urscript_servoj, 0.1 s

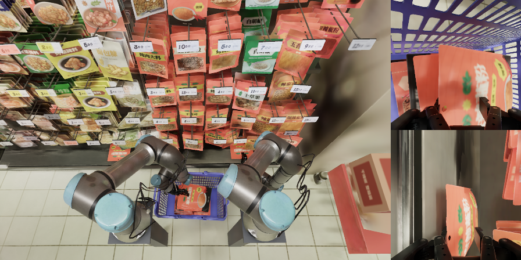R joints 51 33 56 -59 54 -109, 563 -349 220, 91 0 -41, 41 0 91, 48. L joints 62 37 47 -6 124 -21, 284 93 162, -11 -57 -81, -14 -80 58, 63. Camera -143 -10 1857, 50 1 -87, -1 -100 -2
servoj([0.8872, 0.5828, 0.9847, -1.0380, 0.9500, -1.8944]) # right
rq_move(117) # right
servoj([1.0816, 0.6427, 0.8217, -0.1005, 2.1603, -0.3729]) # left
rq_move(72) # left

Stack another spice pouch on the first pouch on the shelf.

servoj([0.8409, 0.5671, 1.0550, -1.0776, 0.9097, -1.9230]) # right
rq_move(114) # right
servoj([1.0692, 0.5854, 0.9170, -0.1535, 2.1538, -0.3862]) # left
rq_move(192) # left
